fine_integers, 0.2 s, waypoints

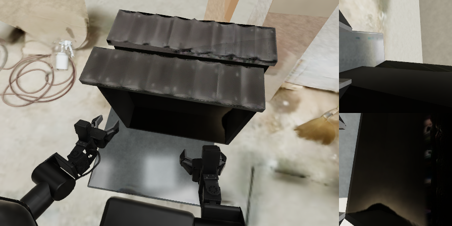R 354 -222 167, 78 15 -60, 16 -99 -3, 107. L 429 163 96, 91 -12 -39, -13 -99 0, 70. Camera 176 -171 872, 39 11 -92, 18 -98 -4
35395,-22181,16706,-27181,-1977,-13495,10660,42944,16326,9617,25593,-1592,16881,6958

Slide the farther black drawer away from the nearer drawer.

35395,-22181,16706,-27181,-1977,-13495,10660,41433,13503,8117,25633,-1587,16734,6977
